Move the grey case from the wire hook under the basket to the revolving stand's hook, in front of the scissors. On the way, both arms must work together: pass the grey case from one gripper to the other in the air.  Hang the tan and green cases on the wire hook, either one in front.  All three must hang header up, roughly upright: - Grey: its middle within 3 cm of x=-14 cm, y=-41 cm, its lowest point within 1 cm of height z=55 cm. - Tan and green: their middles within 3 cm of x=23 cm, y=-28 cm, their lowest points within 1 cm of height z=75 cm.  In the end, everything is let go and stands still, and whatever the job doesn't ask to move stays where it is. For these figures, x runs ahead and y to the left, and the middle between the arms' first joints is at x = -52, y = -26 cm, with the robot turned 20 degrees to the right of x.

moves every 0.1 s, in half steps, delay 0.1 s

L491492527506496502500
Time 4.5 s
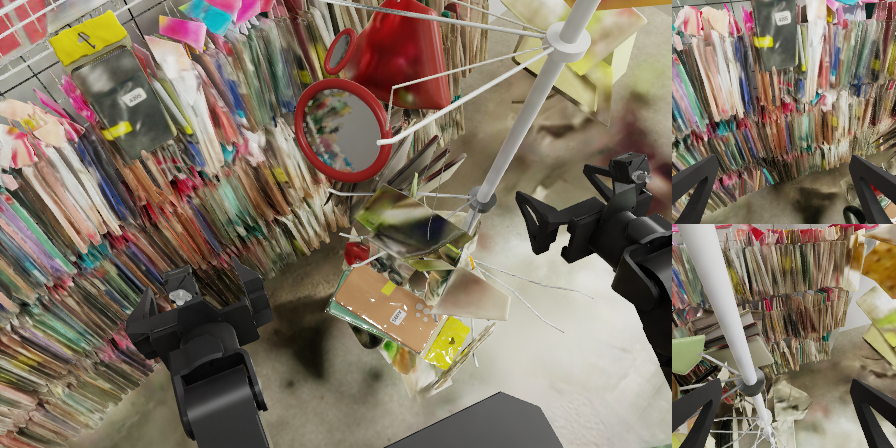C563 R571639339465536587592499538099e627650235 L458642309464536586593503537100e492652197

L481480555511492505500
L482480568512490503500
L490480574514492504500
L491486572512492503500
L489490567508492501500
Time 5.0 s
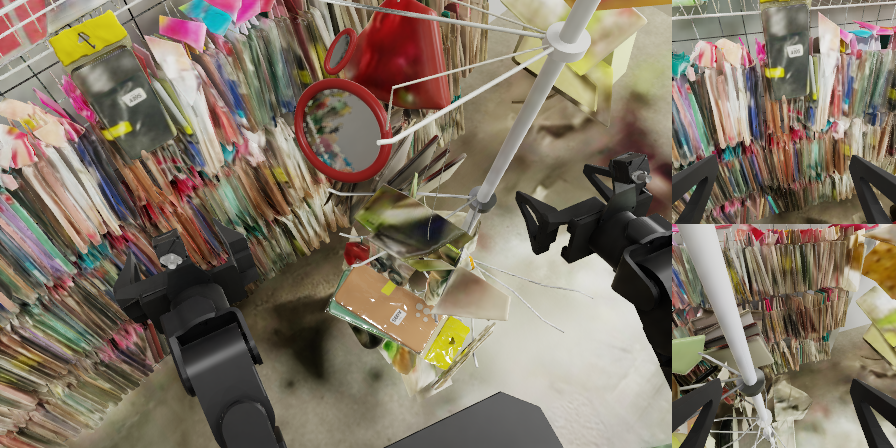C563 R571639339465536587592499538099e627650235 L452637320455525586589505545100e492653208

L489484571512494503500
L489484573512492503500
L490490570508492501500
L494486571510494502500e485484567
L490488570511492505500e480480563
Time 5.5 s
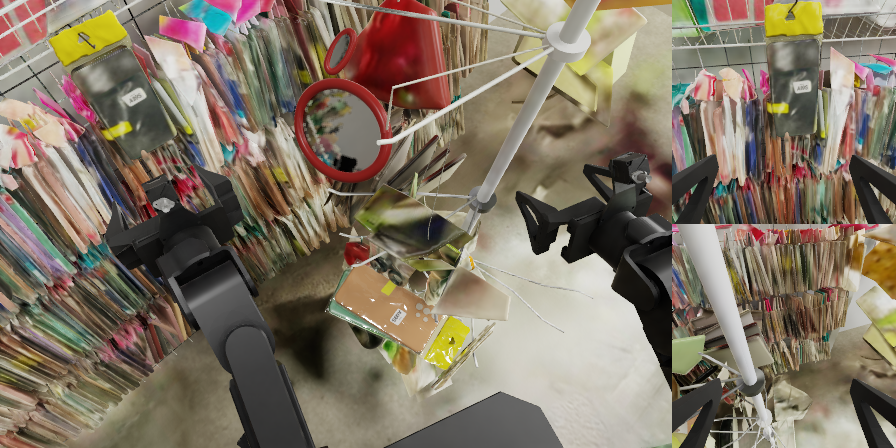C563 R571639339465536587592499538099e627650235 L446632335446513583584503554100e491651225

L493490569508496506500
L497498544
L500498535502498501500
L500494535504496502500
L501494539504496500500e485484535
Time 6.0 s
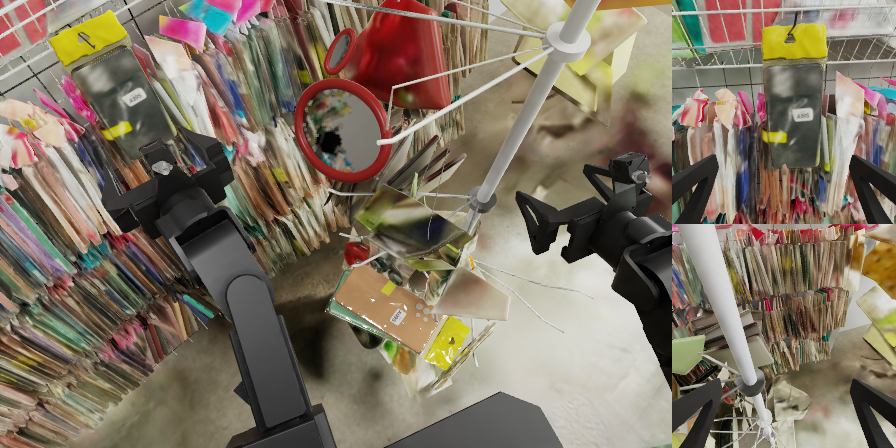C563 R571639339465536587592499538099e627650235 L443629345442506581581502558100e488648234

L502488536e480484531
L506494531501502503500
L495496517
L495498517501498503500
L495492517
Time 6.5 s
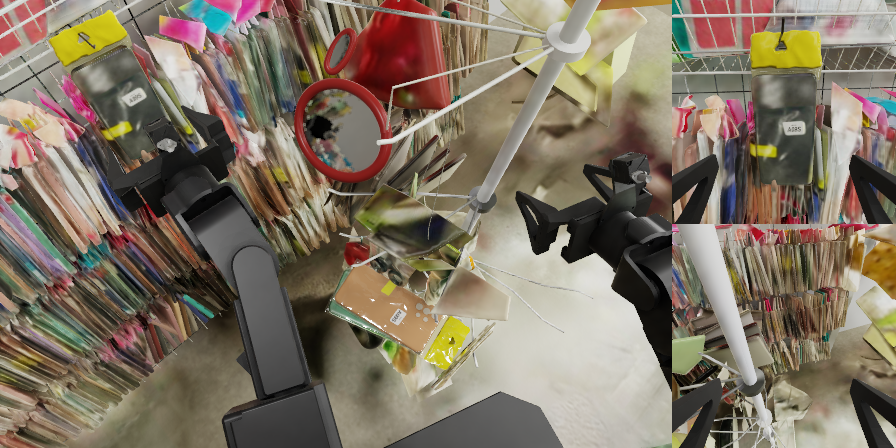C563 R571639339465536587592499538099e627650235 L442628352440503580580500561100e486645241

L496492520502498501500e482488516
L498492514e479488513
L507496514
L498498504
L495498502
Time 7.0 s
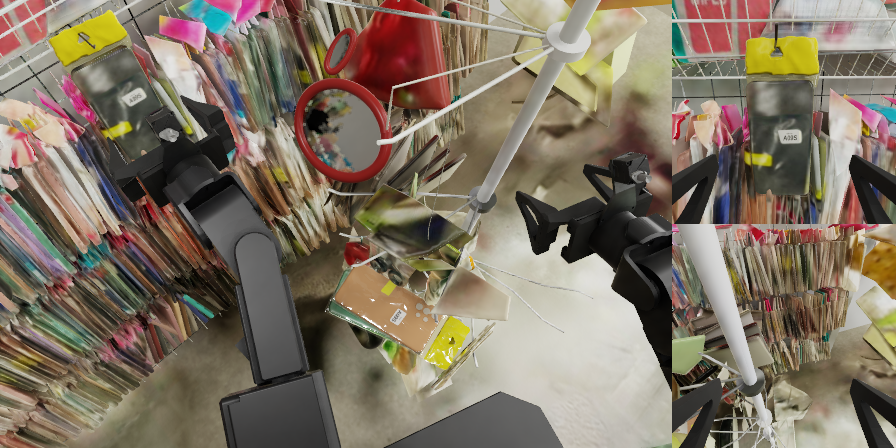C563 R571639339465536587592499538099e627650235 L442627355438501579579499562100e484643244

L495496502
L498496504
L501496503
hold
hold
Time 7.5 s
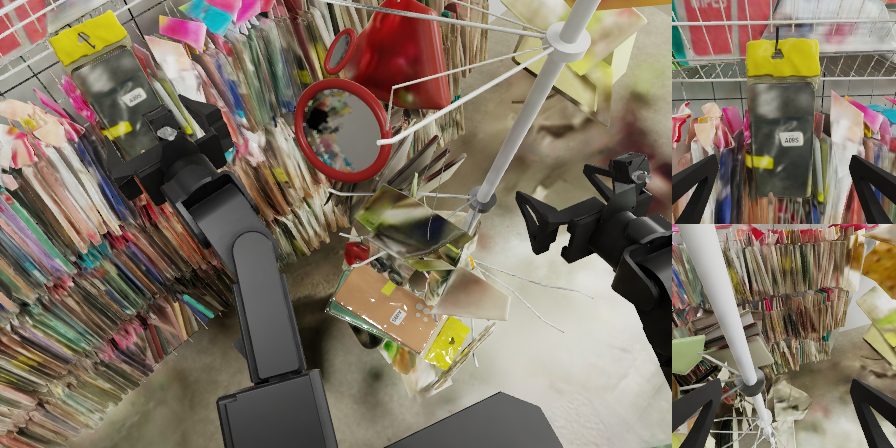C563 R571639339465536587592499538099e627650235 L442627355438501579579500562100e484643244

hold
L480500522502504501500
L462500543502506501500
L447500547497502501500
L453502539498502499500
L464510528
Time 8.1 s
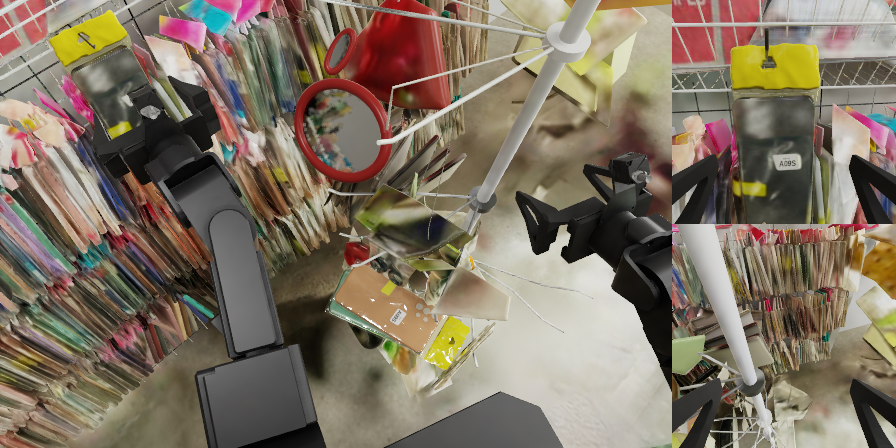C563 R571639339465536587592499538099e627650235 L437625364442499582582500558100e479638250

L467514521
L474510520
L479506515
L483504508
L485504505e485490505
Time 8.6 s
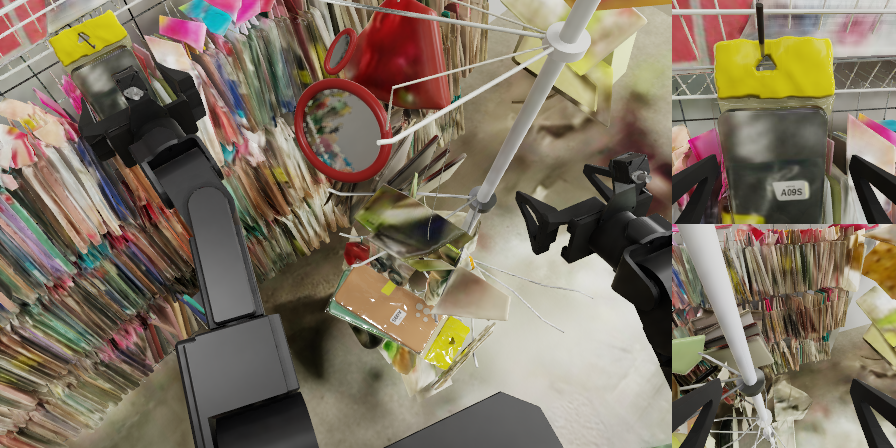C563 R571639339465536587592499538099e627650235 L432626369443500582582501557100e475633255

L484504506e484488506
L485498509
L492498514
L495502513
L496504509
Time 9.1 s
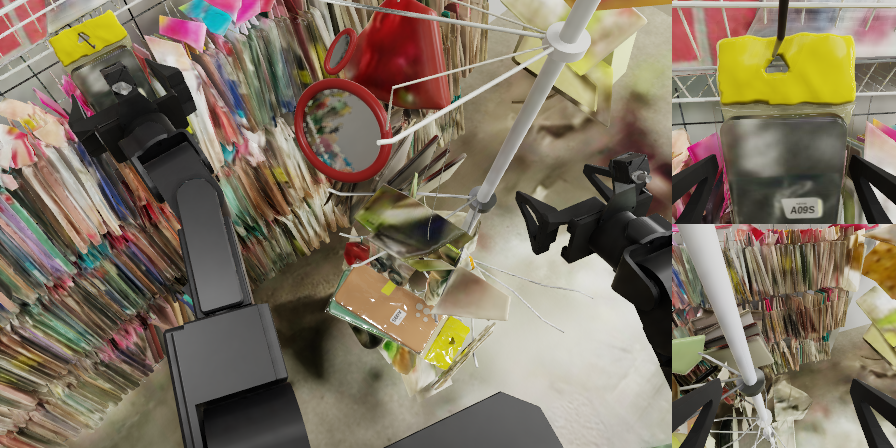C563 R571639339465536587592499538099e627650235 L428626371442500581581500558100e473631257

L500504504
L504502502500502500495
L504500502500502500495
L501498498500500500490
L501500498500500500490
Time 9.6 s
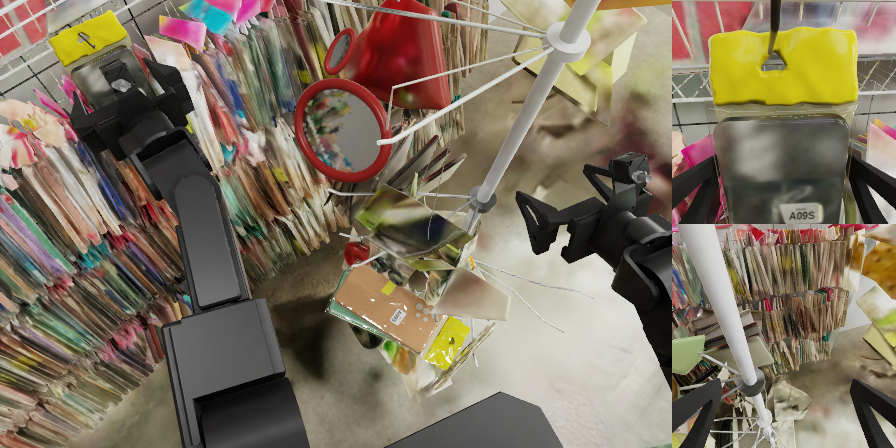C563 R571639339465536587592499538099e627650235 L428627372442500581581500558093e472630258

L502498501500500500490
L501502498500500500490
L502500501500500500490
L500500500500500500495
L502500501500500500495
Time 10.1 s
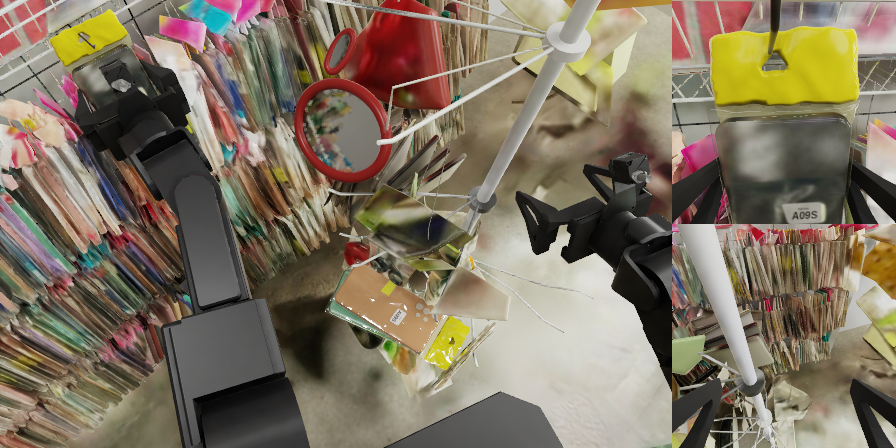C563 R571639339465536587592499538099e627650235 L428627372442500581581500558083e472630258

L501502498500500500495
L502500501500500500505
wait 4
L503494493497500497500
L505490483494500493500
L515484474494502493500
L523486466493500495500
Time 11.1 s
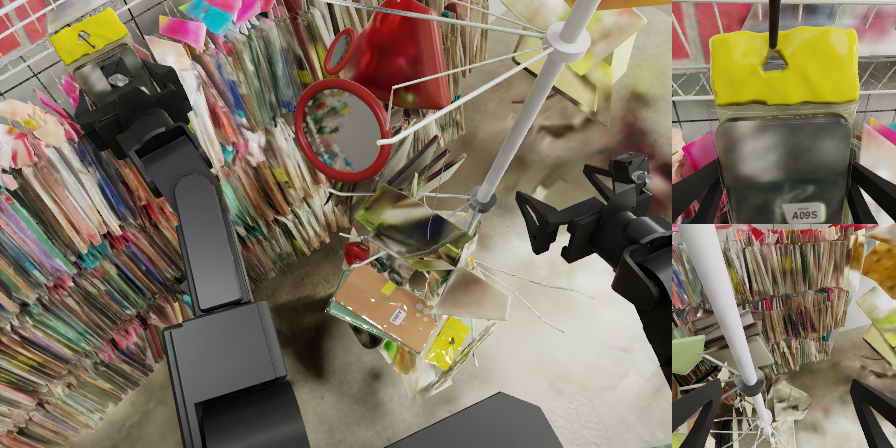C563 R571639339465536587592499538099e627650235 L429626372443505582582499558083e472630258

L524482463493500495500
L529480467494502493500
L526478470495500496500
L522478473495500496500
L519474480
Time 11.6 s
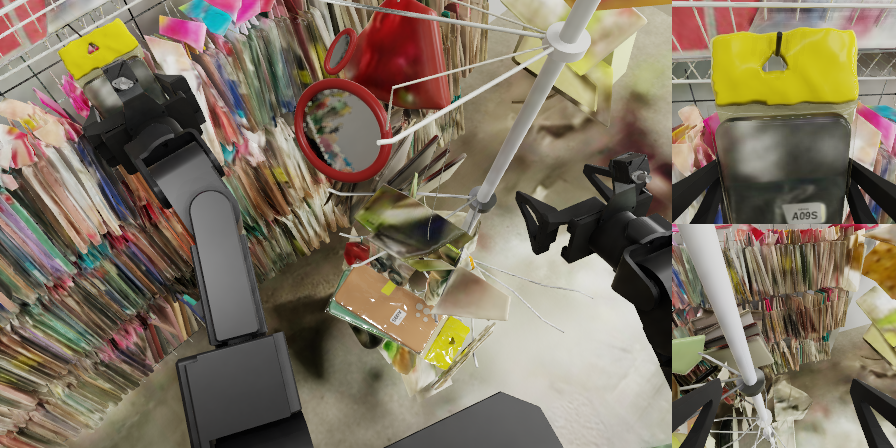C563 R571639339465536587592499538099e627650235 L435625363443518580581497558083e475636252

L516470483499500502500
R502518475502494501490 L519480480
R506534450505490504490 L525484476
R513556434500488500495 L527490472
R515556435499488497490 L529502456504510502500
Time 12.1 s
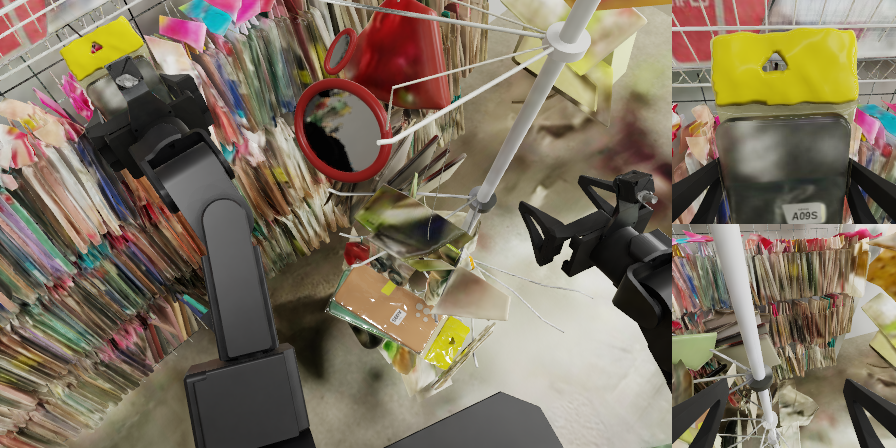C563 R571641333460530586591501542089e630647229 L440620358443520580581498559083e476638248

R512548442502488501490 L533508442506516502500
R509554437502488501495 L525520426502516505500
R509546458496492498500 L509510452500508504500
R500540459494490498489 L512500455503508503500
R491528455504486502489 L525498450506516502500
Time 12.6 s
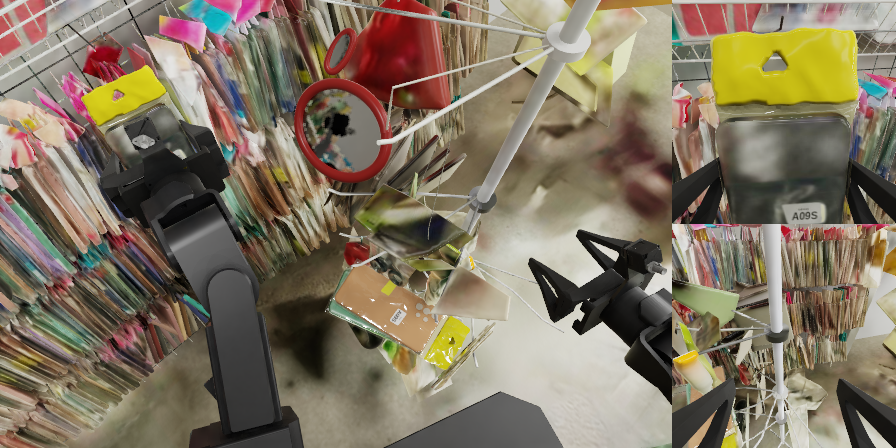C563 R572650321452526584587501550076e639640216 L446625346451519585587498550083e476644233

R490544437502482501495 L525514426504516506500
R500544454495490496500 L510522446498508504500
R489536460497488497490 L515510454501510503500
R472522453504482502490 L523498451507514503500
R468536437500480500494 L524512428503514503500
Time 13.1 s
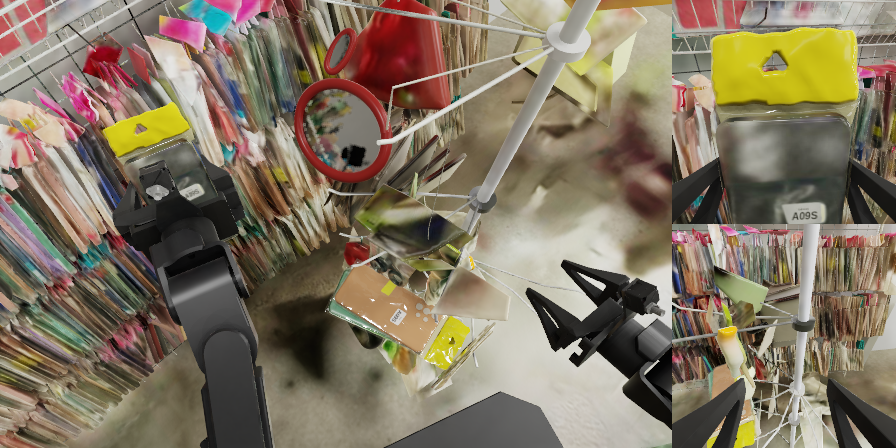C563 R568654311442520579580501560060e642636211 L452627335462515591592498538083e475647219

R469540435500480500489 L527532427499514502500
R462536436499478502489 L530518434503514503500
R460532440500476500494 L532514440503514503500
R460530440500478500489 L536518441504514502500
R460530442497478501489 L539524443504514502500
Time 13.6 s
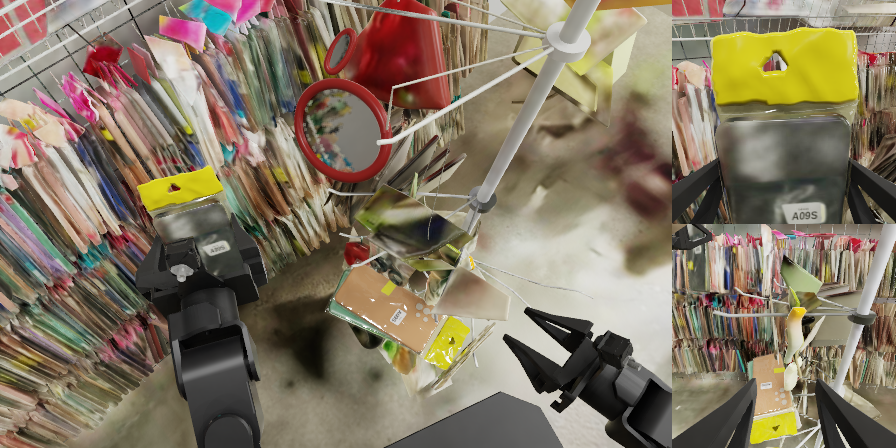C563 R558660297428515567568500573042e644634210 L461634320475513596597499525083e475647199

R455528442497478503495 L543526444502514501500
R474522463498486499500 L526516465500510500500
R471518470496486500500 L527514468502510501500
R459516469495480502500 L538512462504514502500
R446516464495476502500 L551532446500516500500
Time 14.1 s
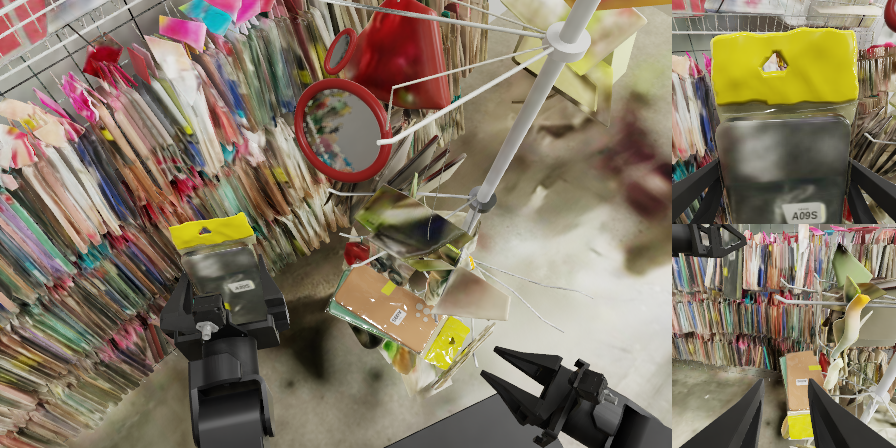C563 R548664286418514555556504582034e644635211 L469638310485510598599499515083e476646186

R467510486499486502500 L535526463498510499500
R465510485497486501500 L533520468500510500500
R453514478491480501500 L542512463506514502500
R438510476491478505500 L553532446499516502500
R462504493496488505500 L538530462496510500500
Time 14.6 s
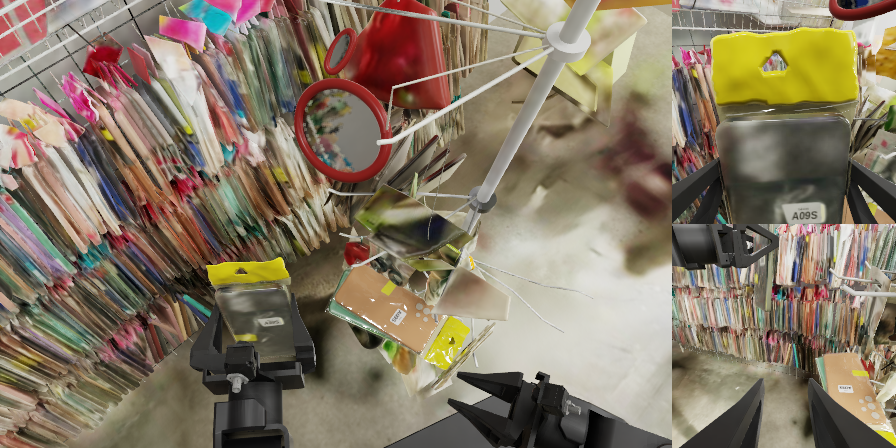C563 R537666279410515540542510590034e642639217 L479644300495507600600499505083e477642175

R460508487493488501500 L536520467500512500500
R447510477490482502500 L542514463504516502500
R435504479491480507500 L547532450497516501500
R454500491493488506500 L535526463497510501500
R465504492494490504500 L526518474499508502500
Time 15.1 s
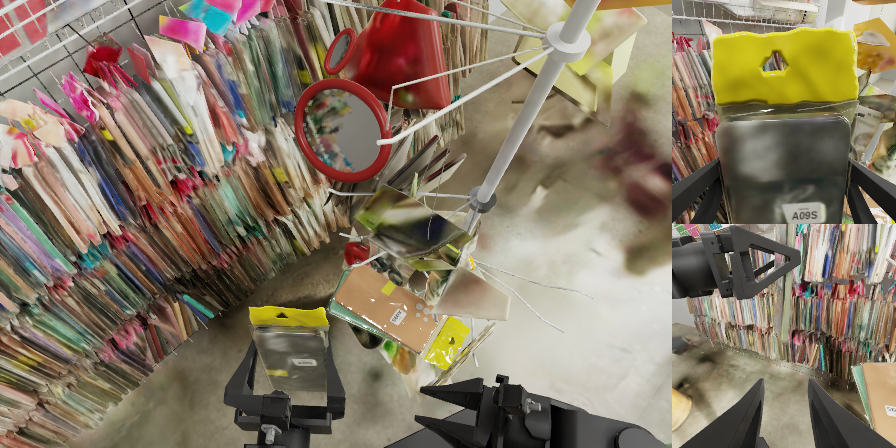C563 R526668275405515526528517594034e637644224 L489650290506507600600499494083e477638166

R467506486494490504500 L525514476502508501500
R463502491494490504500 L524522473497508501500
R466500492495492502500 L522524474496508500500
R474500495497494503500 L517518481497506501500
R476500494497496503500 L511518483
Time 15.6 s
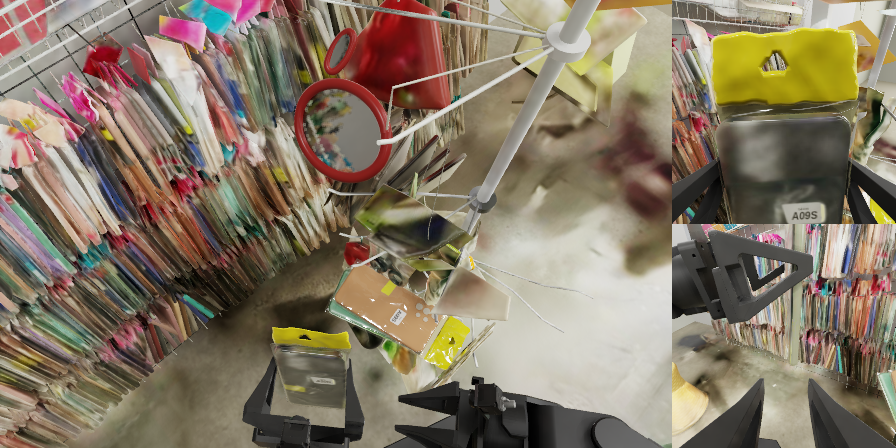C563 R520669272403514517520521596034e633646228 L495651286511505599599500489083e478636163

R478500495497496503500 L513518484497504501500
R478498495497496503500 L513518484497506501500
R479498498498496504500 L513518486497506501500
R480496496498496504500 L511520485
R484498497 L507518488
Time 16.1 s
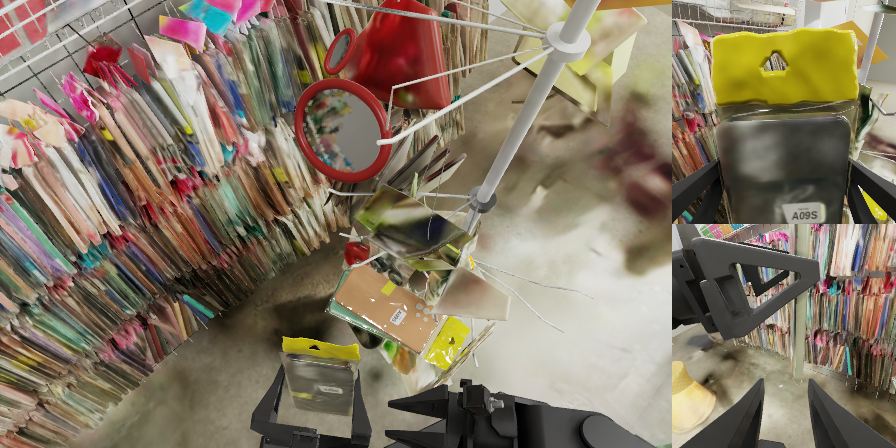C563 R517669271402514514517523596034e631647229 L497653284514504599599501486083e478635161

R487496499 L506514492
R491496501 L502510494
R491496501 L502510494
R491496501 L502510494
R491496501 L502510494
R493496501 L502508494
R496498500 L502504496
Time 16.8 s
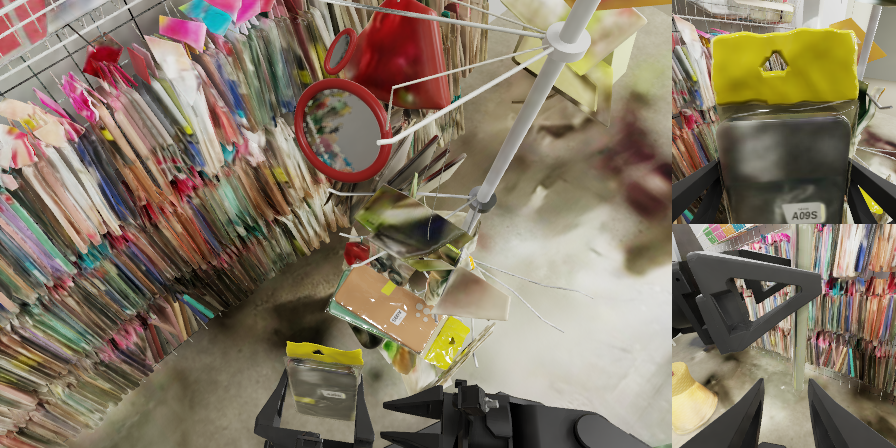C563 R516669270402513513516524596034e630648230 L498654283515505599599500485083e478635160

hold
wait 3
R479504513
R462508523
R461506525
R468506515
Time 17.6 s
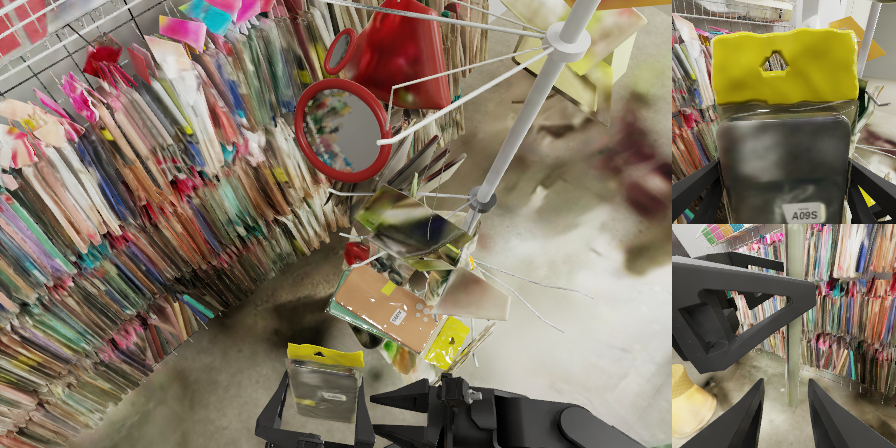C563 R510669273402512513515524596034e626650232 L498655282515505599599500485083e478635160

R476514505
R476510505
R483504504
R488504503
R488506502
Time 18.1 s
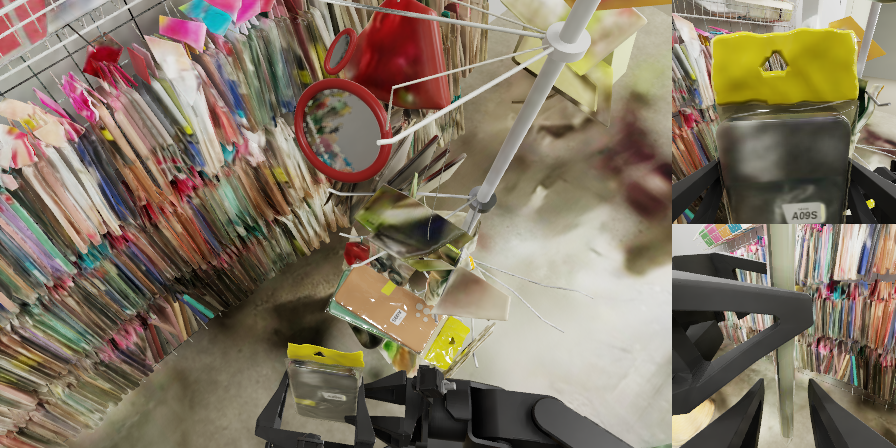C563 R505670275402512513515524596034e620652235 L498655282515505599599500485083e478635160

R486506503
R484504502
R485504500
R488504502
R495504502e501502513
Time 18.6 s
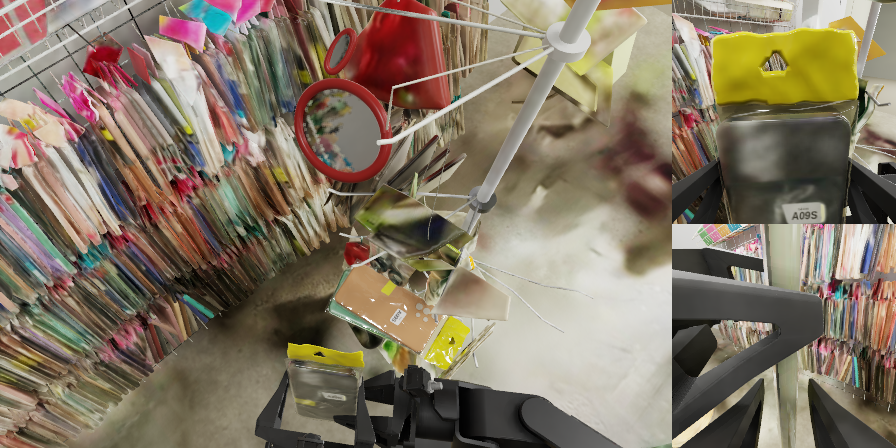C563 R501671275402512513515525596034e617652236 L498655282515505599599500485083e478635160

Re504500510
R504504500501498498466
R506502500501498498466
R506502500501500498482
R506502502503500499491
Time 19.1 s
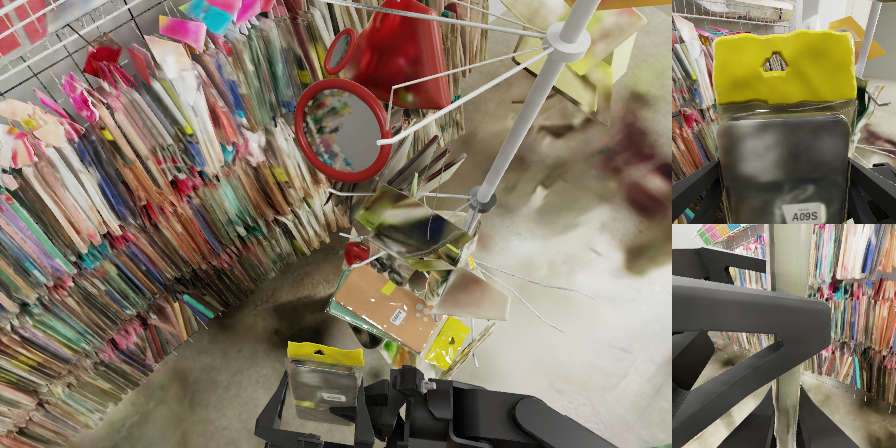C563 R500671275402512513515525596010e616652237 L498655282515505599599501485083e477635160

R506502500501498498491
R506502500501500498491
R506502502
R506502502
R506502502
R504502502
R504502502
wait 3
L497500501500500500517
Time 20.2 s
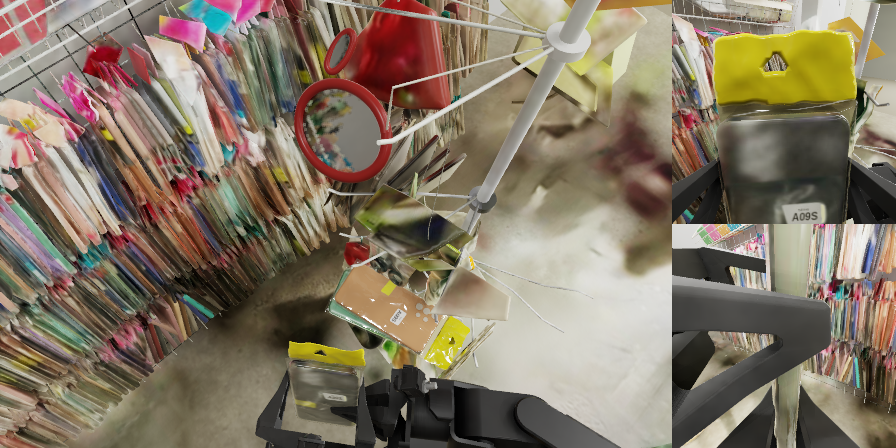C563 R500671275402513513515524596010e616652237 L498655282515505599599500485083e477635160

L499500502500500500517
L500500500500500500512
R494496498
R494496498
R494496498
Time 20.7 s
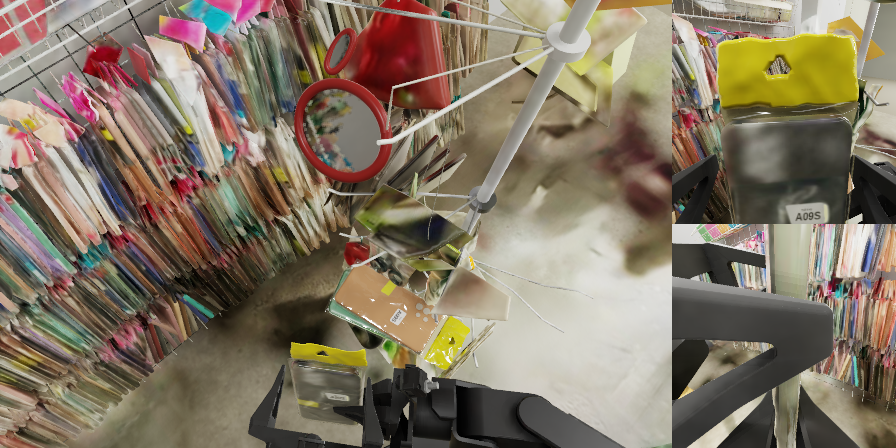C563 R501672275402513512515524596010e617652238 L498655282515505599599500485099e477634159

hold
L495498472
L490498441
L488502441
L488500451500502504500
L487494458509502510500
R528498496506504500491 L490510467507504518495
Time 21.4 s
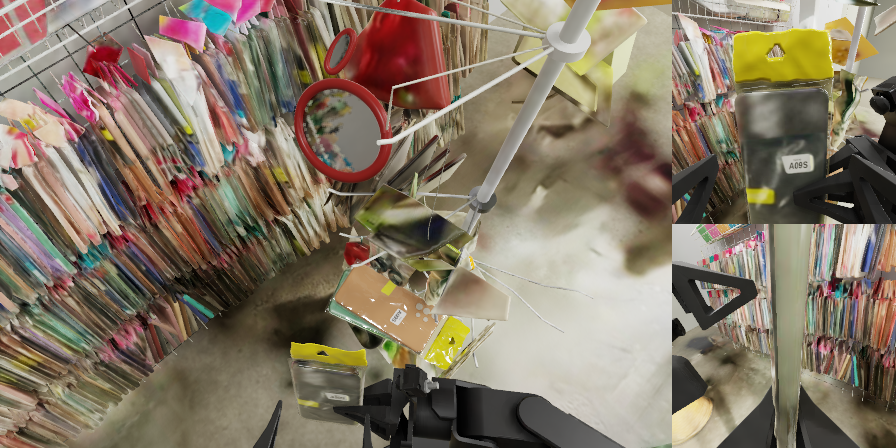C563 R501672275402513512515524596010e618652237 L497655271516504599599502484099e476628152

R559498494512508498491e555486478 L497526481507506520495
R576502489513510495491 L494526498507506520492
R588512492515510491491 L492530503507504520490
R583504494513510495491 L496530505510506524490
R578498496515510495491 L498534504509506521494
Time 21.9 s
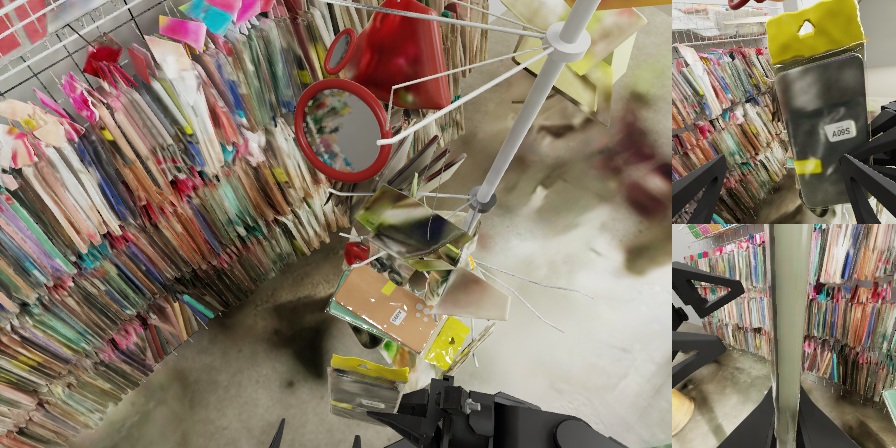C563 R512671274403513521523515596010e626649232 L497659267520499598596520480087e475626150

R579502503514512493491 L500534504509506521490
R583502509511512494491 L502534505510506524490
R575500508509510495491 L501532507509506521495
R575502517507512494491 L501532507509506519491
R575500523506514496491 L503532508511506520495
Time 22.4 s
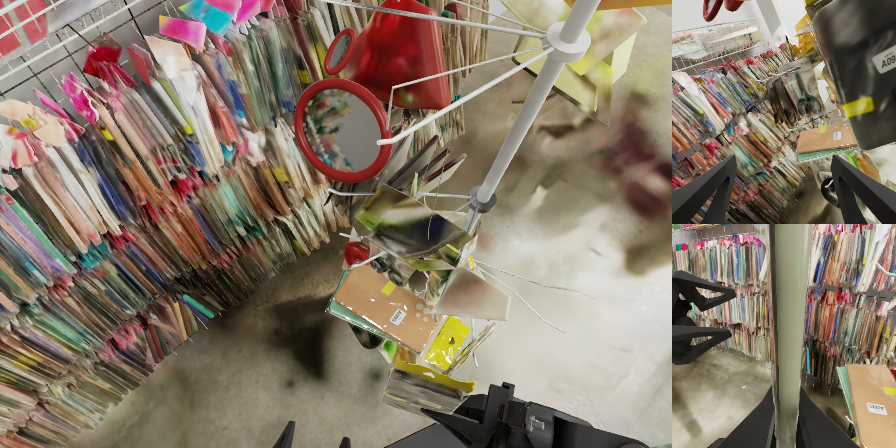C563 R530670275407512534535504594010e640642224 L496666267528495596586545477069e474629155

R572500524507512494491 L503534508507504518495
R571502528504512495491 L505532509507504518490
R572498535501514498491 L508530508511506520495
R571498537501514498491 L507532509509504519496
R571498537502514496491 L516534509509504519490
